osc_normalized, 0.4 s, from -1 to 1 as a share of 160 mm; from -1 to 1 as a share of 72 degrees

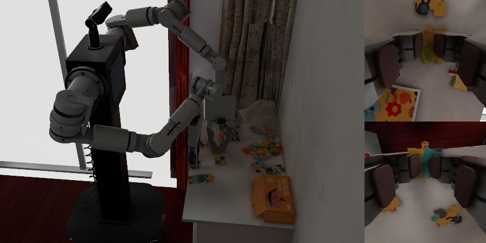R 441 -59 9, -1 1 -100, 13 99 1, 29. L 561 59 13, 6 -33 -94, -98 -17 0, 28. Camera 539 -1560 1284, -9 82 -56, 99 10 0

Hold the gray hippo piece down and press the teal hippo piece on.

[-0.059, -0.023, 0.000, 0.002, -0.006, 0.071, 0.43, 0.000, 0.000, 0.000, 0.000, 0.000, 0.000, 0.45]
